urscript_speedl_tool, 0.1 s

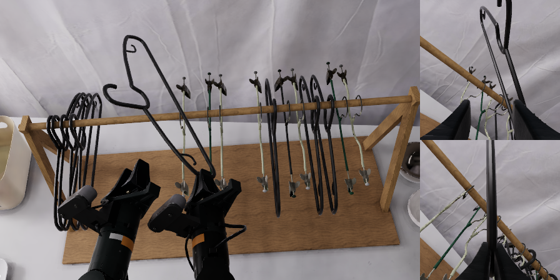R -64 671 368, -9 17 98, 65 -74 18, 4. L -182 632 364, 10 12 99, 73 -69 1, 36. Camera 1075, -6 83 56, 100 8 0

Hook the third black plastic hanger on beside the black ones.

speedl(in_tool([0.000, 0.000, 0.000, 0.00, 0.00, 0.00]), a=5) # right
rq_move(255) # right
speedl(in_tool([0.043, 0.030, 0.038, 0.23, -0.03, -0.16]), a=5) # left
rq_move(164) # left
